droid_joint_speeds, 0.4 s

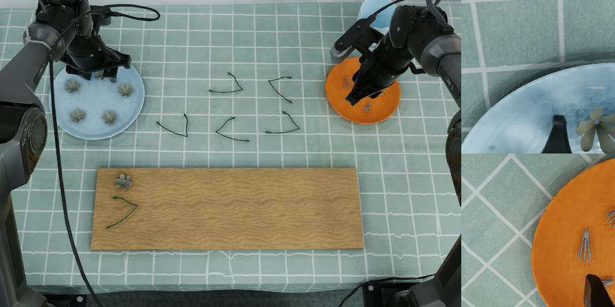R joints 4 116 -80 5 55 -49, 397 -262 67, 10 9 -99, 69 -72 0, 14. L joints -7 134 -101 0 60 -2, 466 233 18, 7 -2 -100, -14 -99 1, 44. Camera -2 10 847, 34 -3 -94, -3 -100 2

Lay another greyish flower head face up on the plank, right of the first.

[0.01, 0.02, 0.03, 0.00, -0.05, 0.00, 0.85, 0.00, 0.02, -0.03, 0.00, 0.04, -0.01, 0.79]
